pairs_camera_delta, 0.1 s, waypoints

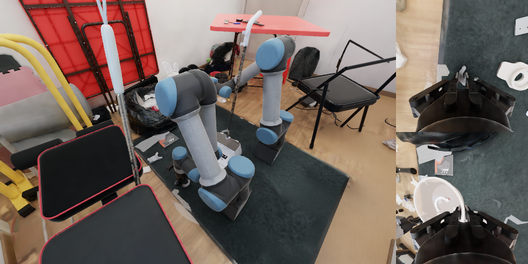R 26 -107 1222, -25 87 43, 62 -19 76, 8. L -97 318 999, -1 74 67, 59 -54 61, 16. Camera 943, 1 -74 -67

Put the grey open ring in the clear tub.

R: position x=+0 y=+0 z=+0 rotation rx=+0.1 ry=+0.0 rz=+0.1 grip=-8 | L: position x=+8 y=-89 z=-22 rotation rx=+0.2 ry=-0.4 rz=-0.2 grip=-16
